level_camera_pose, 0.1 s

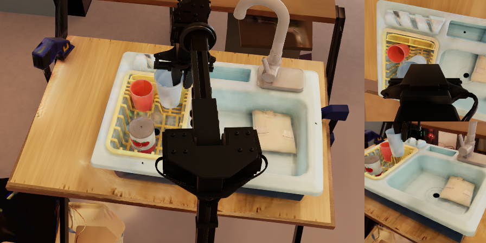R -2 594 508, -12 99 -2, 99 12 3, 6. Camera 744, 0 82 58, 100 0 0
R500648377488599498599512503006

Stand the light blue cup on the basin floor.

R504640374489599500599511503000
